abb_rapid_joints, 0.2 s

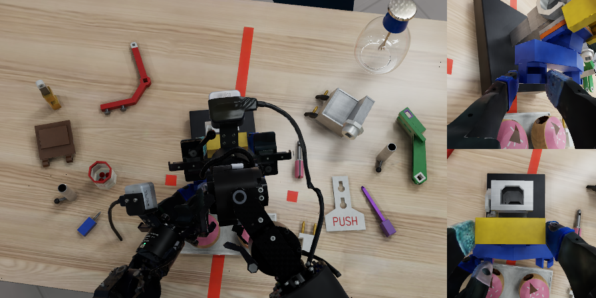R joints 15 4 -41 98 3 -29 -70, 324 2 153, 60 13 -79, 22 -98 0, 62. L joints 17 -10 26 81 -49 -6 -12, 265 39 81, 88 -35 -32, -4 -73 69, 26. Camera 60 -25 895, 32 4 -95, 12 -99 0
T_ROB_R: MoveAbsJ [15.3,3.9,-40.6,97.8,2.7,-28.7,-70.3], vmax, fine, tool0;
T_ROB_R: g_MoveTo 61.7;
T_ROB_L: MoveAbsJ [17.4,-10.3,26.0,80.9,-48.8,-5.5,-12.4], vmax, fine, tool0;
T_ROB_L: g_MoveTo 25.9;

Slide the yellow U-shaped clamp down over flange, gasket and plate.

T_ROB_R: MoveAbsJ [15.1,4.1,-40.3,97.2,3.4,-28.7,-69.4], vmax, fine, tool0;
T_ROB_R: g_MoveTo 47.7;
T_ROB_L: g_MoveTo 12.4;
